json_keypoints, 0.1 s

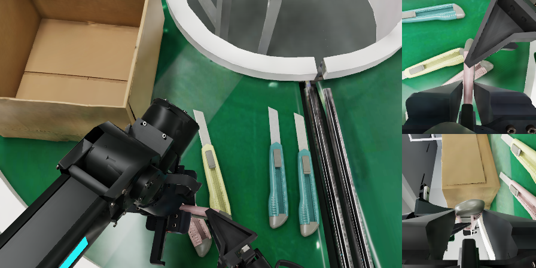R 362 -20 112, 73 68 -8, -10 -1 -100, 35. L 369 19 121, 0 -30 -95, -100 1 0, 13. Camera 266 -15 698, 37 5 -93, 13 -99 0
{"right": {"points": [274.3, -100.8, 121.7, 364.9, -19.4, 139.1, 359.6, -20.1, 84.9]}, "left": {"points": [368.9, 55.7, 235.3, 352.5, 19.5, 120.9, 385.1, 19.2, 121.0]}}

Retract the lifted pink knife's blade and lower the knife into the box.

{"right": {"points": [271.6, -98.8, 122.3, 361.7, -16.4, 150.6, 355.5, -16.7, 78.5]}, "left": {"points": [367.0, 55.8, 235.9, 356.9, 18.4, 121.9, 376.9, 18.2, 121.9]}}
